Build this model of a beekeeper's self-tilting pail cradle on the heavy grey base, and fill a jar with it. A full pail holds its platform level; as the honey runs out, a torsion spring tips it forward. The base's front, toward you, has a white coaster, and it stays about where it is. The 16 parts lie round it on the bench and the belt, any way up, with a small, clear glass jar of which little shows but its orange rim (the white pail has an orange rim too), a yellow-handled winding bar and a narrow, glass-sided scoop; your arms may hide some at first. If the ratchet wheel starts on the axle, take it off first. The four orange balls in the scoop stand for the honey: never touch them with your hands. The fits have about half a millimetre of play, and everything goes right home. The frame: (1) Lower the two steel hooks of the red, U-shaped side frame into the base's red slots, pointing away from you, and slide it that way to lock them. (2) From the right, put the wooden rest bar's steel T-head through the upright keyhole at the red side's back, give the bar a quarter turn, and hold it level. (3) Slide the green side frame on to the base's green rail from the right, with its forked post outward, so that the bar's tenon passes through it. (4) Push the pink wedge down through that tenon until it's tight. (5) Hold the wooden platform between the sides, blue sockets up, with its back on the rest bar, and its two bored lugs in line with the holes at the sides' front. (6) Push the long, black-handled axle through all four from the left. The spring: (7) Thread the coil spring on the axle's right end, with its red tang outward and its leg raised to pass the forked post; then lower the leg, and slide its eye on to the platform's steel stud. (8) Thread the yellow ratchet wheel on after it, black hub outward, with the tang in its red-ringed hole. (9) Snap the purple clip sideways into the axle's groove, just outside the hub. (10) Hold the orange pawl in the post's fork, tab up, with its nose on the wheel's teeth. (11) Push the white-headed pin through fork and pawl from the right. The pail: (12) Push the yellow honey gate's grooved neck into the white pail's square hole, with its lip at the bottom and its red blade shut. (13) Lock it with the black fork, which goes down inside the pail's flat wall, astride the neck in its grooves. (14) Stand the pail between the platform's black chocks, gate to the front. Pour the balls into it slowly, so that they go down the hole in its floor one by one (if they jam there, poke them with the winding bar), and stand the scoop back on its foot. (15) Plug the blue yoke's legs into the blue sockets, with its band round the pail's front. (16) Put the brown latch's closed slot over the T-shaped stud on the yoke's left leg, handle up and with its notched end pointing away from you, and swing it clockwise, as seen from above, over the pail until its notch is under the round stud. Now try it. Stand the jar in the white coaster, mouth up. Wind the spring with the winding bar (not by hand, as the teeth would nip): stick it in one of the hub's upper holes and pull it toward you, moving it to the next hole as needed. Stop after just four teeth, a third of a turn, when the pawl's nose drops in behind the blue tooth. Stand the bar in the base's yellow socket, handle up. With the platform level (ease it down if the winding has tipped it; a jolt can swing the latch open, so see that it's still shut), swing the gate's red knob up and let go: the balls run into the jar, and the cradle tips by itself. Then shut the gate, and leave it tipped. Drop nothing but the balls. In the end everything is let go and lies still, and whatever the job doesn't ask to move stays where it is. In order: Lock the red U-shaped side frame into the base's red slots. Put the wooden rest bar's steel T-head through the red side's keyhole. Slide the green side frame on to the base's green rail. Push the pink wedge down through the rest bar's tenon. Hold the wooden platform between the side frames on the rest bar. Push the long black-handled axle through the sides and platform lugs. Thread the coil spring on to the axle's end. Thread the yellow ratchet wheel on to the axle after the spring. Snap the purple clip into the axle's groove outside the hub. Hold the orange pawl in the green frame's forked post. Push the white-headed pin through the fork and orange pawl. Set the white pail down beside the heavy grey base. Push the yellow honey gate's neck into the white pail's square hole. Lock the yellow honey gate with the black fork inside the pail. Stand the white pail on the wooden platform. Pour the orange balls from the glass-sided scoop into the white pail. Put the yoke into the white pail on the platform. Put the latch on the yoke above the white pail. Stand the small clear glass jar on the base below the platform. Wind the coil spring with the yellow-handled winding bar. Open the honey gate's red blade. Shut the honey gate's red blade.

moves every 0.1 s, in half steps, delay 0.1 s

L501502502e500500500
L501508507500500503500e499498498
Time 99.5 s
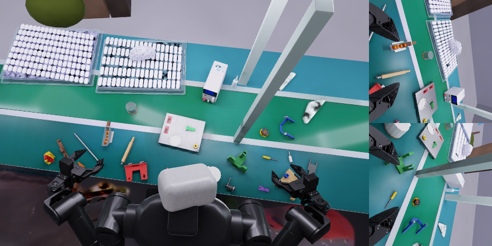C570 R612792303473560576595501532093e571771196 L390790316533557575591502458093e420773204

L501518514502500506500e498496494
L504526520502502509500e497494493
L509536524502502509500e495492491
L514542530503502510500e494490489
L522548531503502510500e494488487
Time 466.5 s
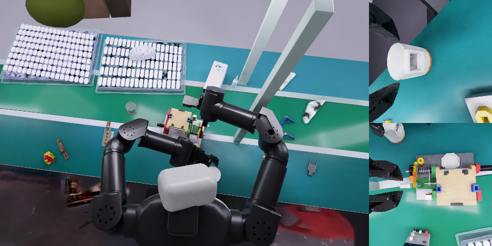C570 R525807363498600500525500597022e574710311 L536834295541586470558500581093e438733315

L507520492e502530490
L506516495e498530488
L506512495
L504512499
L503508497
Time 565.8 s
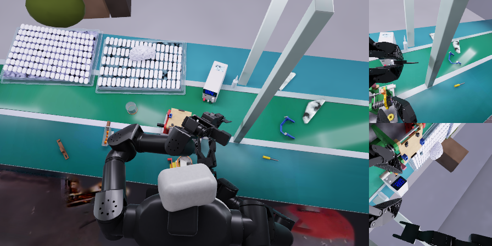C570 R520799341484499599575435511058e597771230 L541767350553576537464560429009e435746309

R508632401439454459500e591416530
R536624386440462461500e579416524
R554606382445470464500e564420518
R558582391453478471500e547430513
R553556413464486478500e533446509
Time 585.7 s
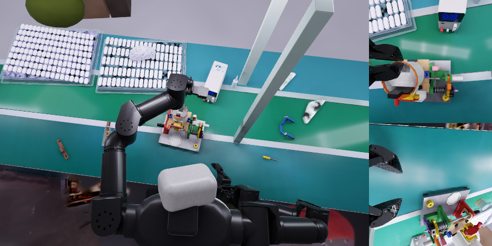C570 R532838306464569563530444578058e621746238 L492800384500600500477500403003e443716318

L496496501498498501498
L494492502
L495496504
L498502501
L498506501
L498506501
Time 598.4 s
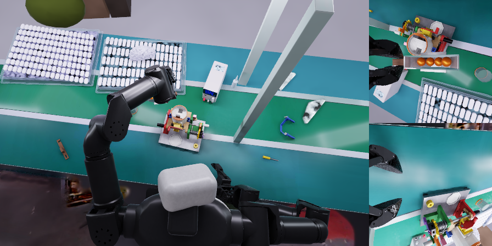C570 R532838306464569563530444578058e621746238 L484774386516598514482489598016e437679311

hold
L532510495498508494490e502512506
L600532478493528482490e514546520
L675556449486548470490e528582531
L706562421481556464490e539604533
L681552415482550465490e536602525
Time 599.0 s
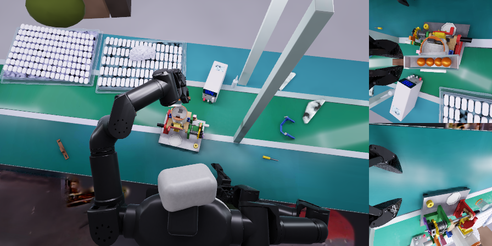C570 R532838306464569563530444578058e621746238 L506781380531595503504495600016e439688315

L616530440487530474490e521572514
L548510474494510487490e507532505
L512498496
L501496502
L503496497
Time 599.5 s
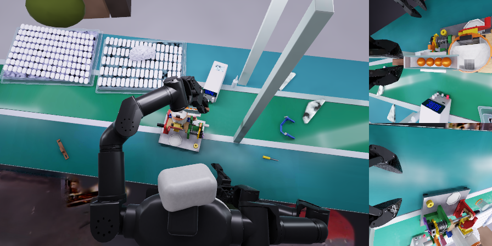C570 R532838306464569563530444578058e621746238 L526786371543590490522500598016e444701318

L503496497
L503496500
L503496500
hold
hold
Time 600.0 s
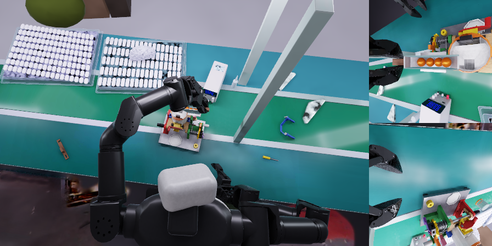C570 R532838306464569563530444578058e621746238 L526786371544589490522500598016e442701318

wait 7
L496494501498500491490
L491488502496500483490
L482488509494498479490
L482488507492498478490
L485488507494498477490
L485488507494498477490
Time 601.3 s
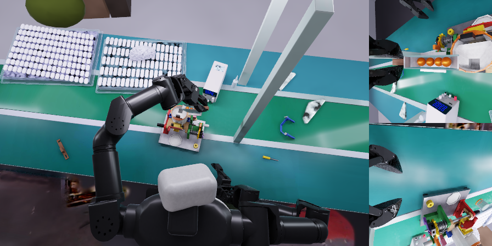C570 R532838306464569563530444578058e621746238 L524782371557581487522500597016e435704318

L485488504492498478490
L485488504492498478490
L485492507496498485490
L489496506498498491490
L495494504498498494490
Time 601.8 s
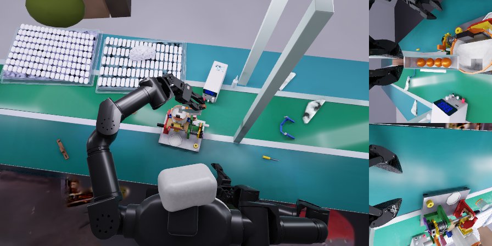C570 R532838306464569563530444578058e621746238 L522780372570570484522501598016e427709317

L494496502498498494490
L493496503498498494490e487518497
L493496503498500494490
L496496501498500491490
L495496504499498493490
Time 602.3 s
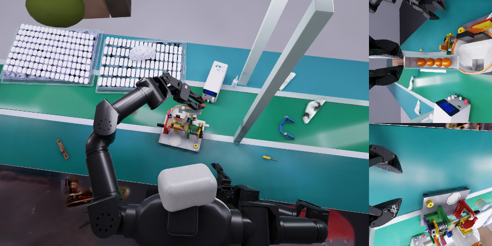C570 R532838306464569563530444578058e621746238 L521778372573566483522501598016e424712317

L491498505498498494490
L496496501498500494490
L494498502498500494490
L493496503498498494490
L493496503498498494490
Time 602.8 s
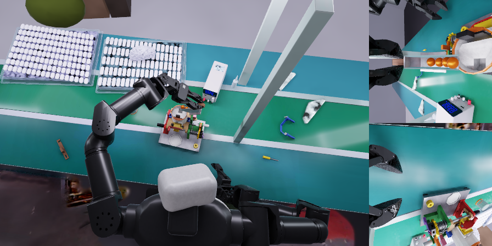C570 R532838306464569563530444578058e621746238 L520777373577562482522501598016e423714316

L493496503499498493490
L493498501499500493490
L491498502498500494490
L494498502498500494490
L493498503498498494490
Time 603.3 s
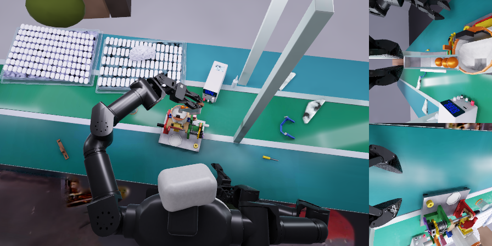C570 R532838306464569563530444578058e621746238 L519776373580557481522501597016e421716316

L491498502498498494490
L491498502498498494490
L493498503498500494490
L493498503498500494490
L494498505498498494490
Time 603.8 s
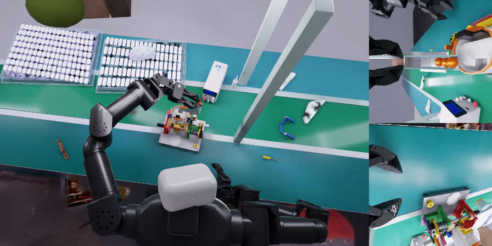C570 R532838306464569563530444578058e621746238 L517775373583552481522501598016e420718315

L494498502498498494490
L490498503498498494490
L491498502499500493490
L493498503499500493490
L493500503498498494490
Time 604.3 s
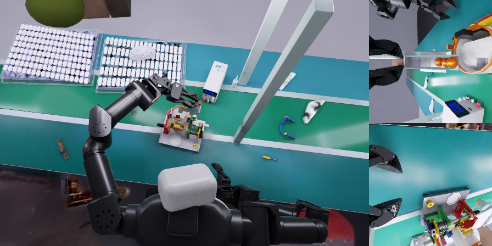C570 R532838306464569563530444578058e621746238 L516773373586547480522500598016e419720315

L491498505498498494490
L490498503498500494490
L491498502498500494490
L493500503498498494490
L493498503498498494490
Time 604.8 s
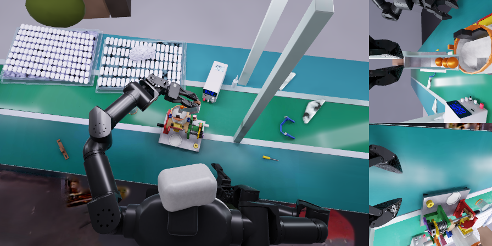C570 R532838306464569563530444578058e621746238 L515773374588543480522501598016e418722314

L490500503498498494490
L491500502498498494490
L491500502498500494490
L490500503498500494490
L493500503498498494490
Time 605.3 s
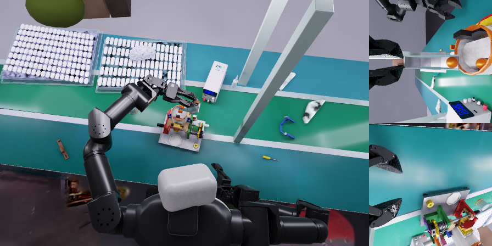C570 R532838306464569563530444578058e621746238 L513771374590538480522501598016e418724314

L494500502498500494490
L491502502498500494490
L493502503498498494490
L494502499
L491500502499500496490
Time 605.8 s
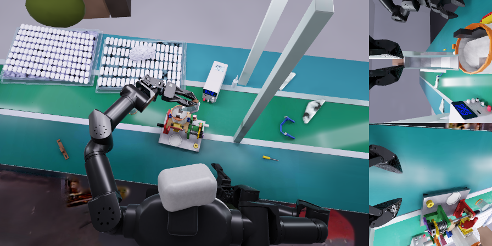C570 R532838306464569563530444578058e621746238 L512770375592533479522501598016e418726313

L491500502498500494490
L491502502498498494490
L493502501498500494490
L491500502498500494490
L493502503498498494490
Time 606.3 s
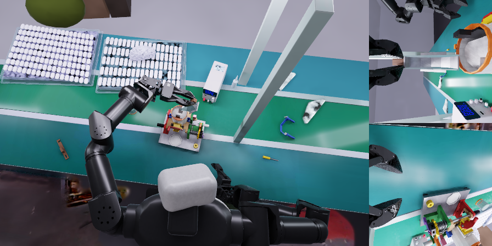C570 R532838306464569563530444578058e621746238 L510769375594528479522500598016e418728313

L494500499498498494490
L492502499498500494490
L490500500498500494490
L493502503496498495490
L496502501
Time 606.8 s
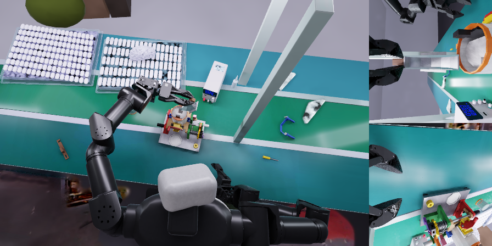C570 R532838306464569563530444578058e621746238 L509768375595523479522500598016e418730312

L497504500
L499504498
L499504498
L499504498
L499504498
L498504501
L498504501
L500504500
L500504497
L502504499
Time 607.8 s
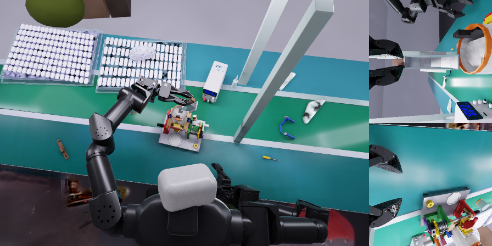C570 R532838306464569563530444578058e621746238 L508768376595522479521501598016e418731312

L500504500
hold
hold
hold
L492498509498496501490e494498499
L469486535495484504490e473484496
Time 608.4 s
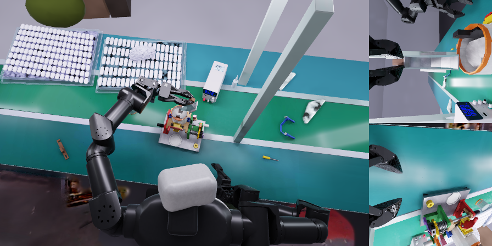C570 R532838306464569563530444578058e621746238 L508768376595522479521501598016e417730312

L431470571493466508490e444464488
L392456595492452512490e417448477
L356450601487442516490e400438462
L328446593485436517490e392434446
L307446573487434518490e389434430
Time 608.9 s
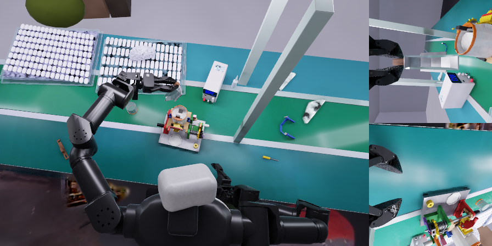C570 R532838306464569563530444578058e621746238 L485761396594531514481511598016e401720306

L299454544485434520490e395440415
L302468513485438520490e406452406
L318480485487446518490e422466406
L346490468488456517490e439478415
L386494464490470513490e456486433
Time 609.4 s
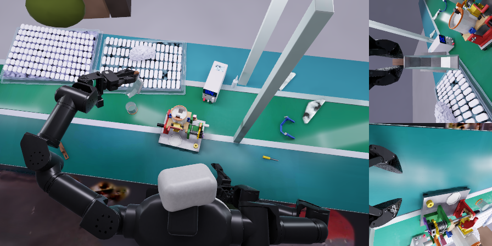C570 R532838306464569563530444578058e621746238 L436754403567551554431515571016e379708287

L435496473495482507490e476494458
L476498489500494503490e491498482
L495504494
hold
hold
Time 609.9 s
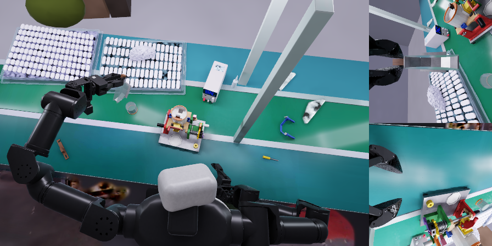C570 R532838306464569563530444578058e621746238 L425753399558555560423514563016e374707279

hold
L488526502494494502490e503502503
L460590504482482507490e506512513
L424678495464466513490e513526526
L391752467449456523490e519540533
L374784427440454531490e525550537
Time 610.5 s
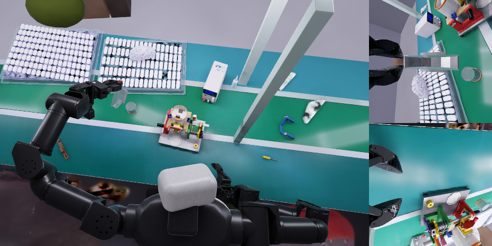C570 R532838306464569563530444578058e621746238 L414775399544568559413516546016e375710281

L368776388440456533490e526556533
L376738366445462534490e522556524
L397682370454472532490e518548516
L438610411471484521490e514532511
L479544461488494507490e507514505
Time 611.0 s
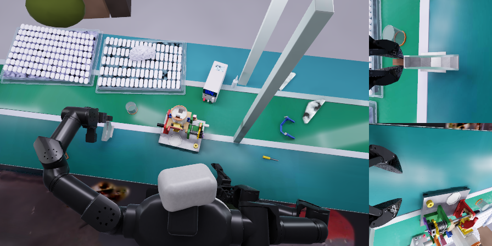C570 R532838306464569563530444578058e621746238 L385831373505595530400502510016e380722288

L495510491
hold
hold
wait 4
L499506498
L499510498
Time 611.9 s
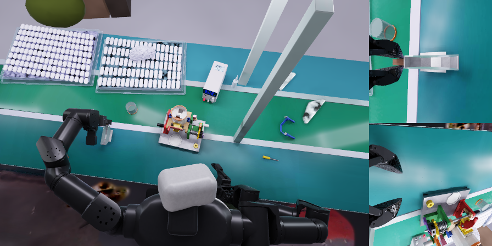C570 R532838306464569563530444578058e621746238 L383835370503596527400501508016e381723288

L500510500
L500510500
L498508501
L497508500
L497508500
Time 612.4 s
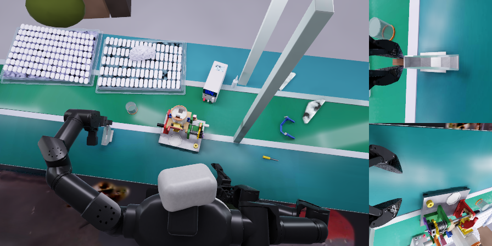C570 R532838306464569563530444578058e621746238 L383837370503596527400501508016e382724289

L497510497
L497510497
L496510498
L497508500498502501490
L497508500
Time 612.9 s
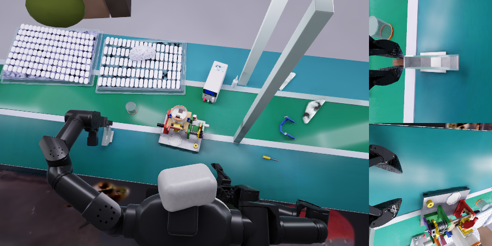C570 R532838306464569563530444578058e621746238 L383839370503596527400501508016e382725289

L499508498
L496510498
L497510500
L497506500
hold
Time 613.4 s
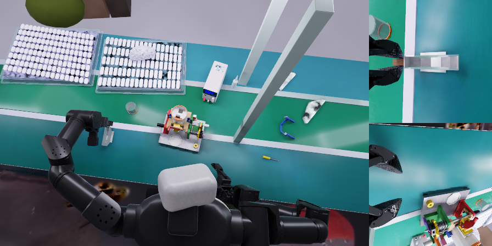C570 R532838306464569563530444578058e621746238 L383840370503596526400501509016e383726290

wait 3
L499500498501500502514
L500500500500500500510
L500500497500500500508
hold
hold
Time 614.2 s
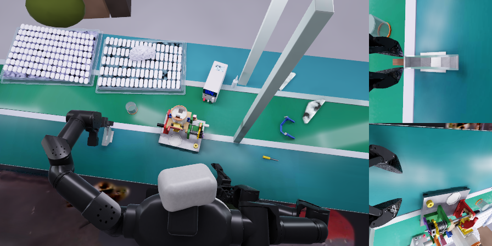C570 R532838306464569563530444578058e621746238 L383840370502596527400500509024e383726290

hold
hold
L500488497
L501478494
L501470494
L502474496
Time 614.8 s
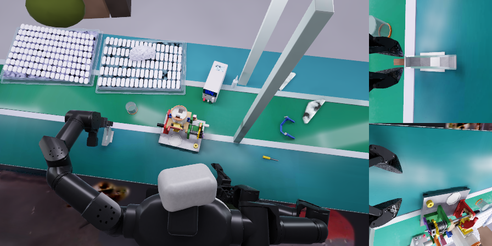C570 R532838306464569563530444578058e621746238 L383837369502596527400500509024e381724288

L502474496
L501470494
L501468494
L500474497
L502486499
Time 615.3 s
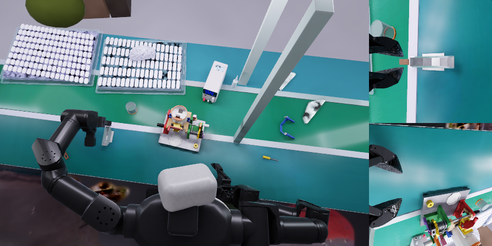C570 R532838306464569563530444578058e621746238 L383832367502596527400500509024e379721286

L502494499
hold
hold
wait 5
R528500519506506495500e502496499
R600500566521520485500e507486492
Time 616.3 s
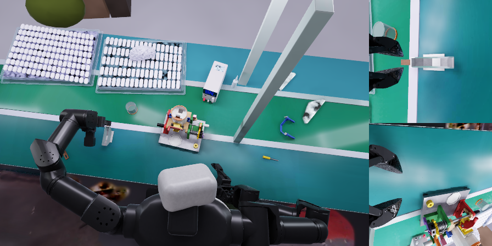C570 R534837307465568565531443576058e621744237 L383830367502596527400500509024e378721285

R690492614539536471500e512474490
R755468634551544461500e517466489
R765436620554542459500e515464490
R732422590547534462500e515466493
R650440551531522475500e507478497
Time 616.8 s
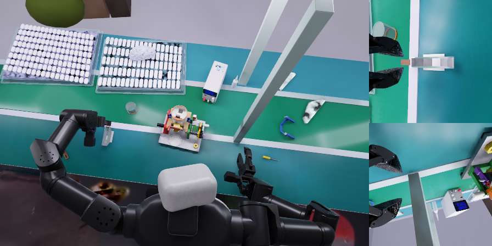C570 R584827333505541591529412538058e624739235 L383830367502596527400500509024e378721285

R564474518512510490500e503492500
R511498501
hold
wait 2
R516502510501504502500e497506500
R558512533503520503500e490524500
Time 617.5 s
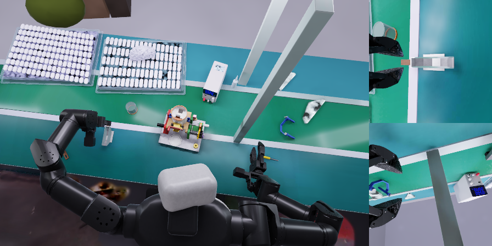C570 R598822338515532594525407528058e624739235 L383830367502596527400500509024e378721285

R612524556503540507500e480548504
R654528566504556515500e471562508
R676532558506566523500e463568512
R673540535505570529500e459568516
R648550509504566533500e458562518
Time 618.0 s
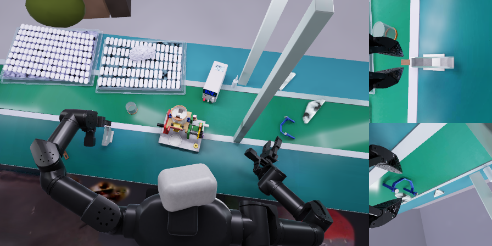C570 R634832349552537577549413508058e618751237 L383830367502596527400500509024e378721285

R609548492504554530500e464548516
R564532490504534520500e476530512
R523512497503514510500e489512506
R507500502
R501500502
